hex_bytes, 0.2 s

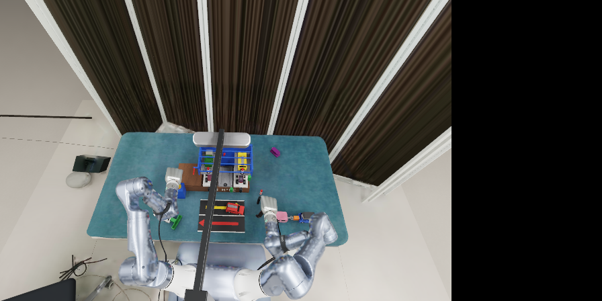R 172 1199 447, -62 78 9, 14 0 99, 58, tips -25 88 118, -39 135 135, -34 77 77, -48 82 64, -65 80 58. L -253 1136 563, 0 100 0, 3 0 100, 23, tips -6 100 114, 12 117 145, 13 82 72, 32 78 72, 49 80 66. Camera 1273, 0 82 57, 100 0 0

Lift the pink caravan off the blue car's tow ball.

7277F275882884B7DD622800800800800800800800800800800800800800800800800800800800800800B9B800800800800800800800800800800800800800800800
